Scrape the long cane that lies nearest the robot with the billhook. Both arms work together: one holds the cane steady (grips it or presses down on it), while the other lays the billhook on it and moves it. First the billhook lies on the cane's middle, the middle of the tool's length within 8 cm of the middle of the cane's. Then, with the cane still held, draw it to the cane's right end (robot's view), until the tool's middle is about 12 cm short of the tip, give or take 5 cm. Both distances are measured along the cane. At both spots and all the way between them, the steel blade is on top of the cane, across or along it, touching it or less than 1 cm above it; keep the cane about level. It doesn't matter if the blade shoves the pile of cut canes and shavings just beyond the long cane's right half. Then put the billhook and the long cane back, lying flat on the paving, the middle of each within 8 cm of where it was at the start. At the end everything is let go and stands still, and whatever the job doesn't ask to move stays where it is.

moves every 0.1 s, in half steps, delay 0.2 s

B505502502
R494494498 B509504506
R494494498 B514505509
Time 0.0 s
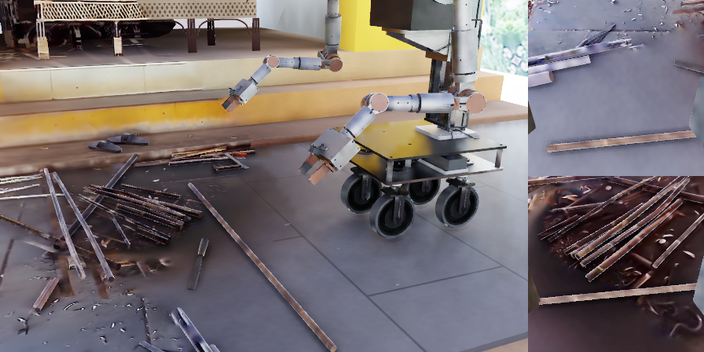C520 R460620805430566474467503595072e583577852 L529622592430567477470501595072e656576628 E500558

R496496499 B517506509
B518507512
B519507512
B519507513
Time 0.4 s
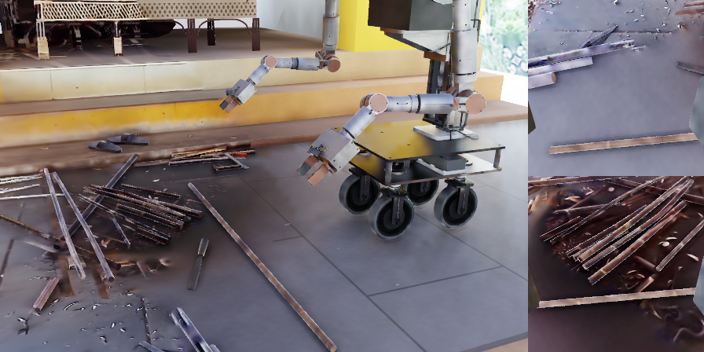C520 R456620801430566473466503594072e580577849 L528622588430567476468501595072e655576626 E500558

B519507513
B519507513
B518507513
B518507513
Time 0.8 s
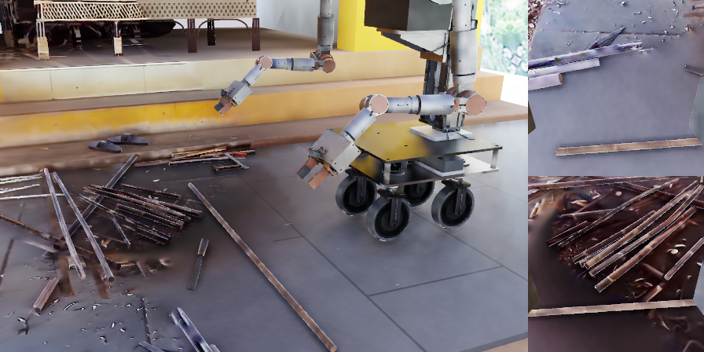C520 R451620793431566471464503593072e573577844 L528622582431567474466501594072e653576623 E500558

B518507513
B518507513
B519507513
B519507512
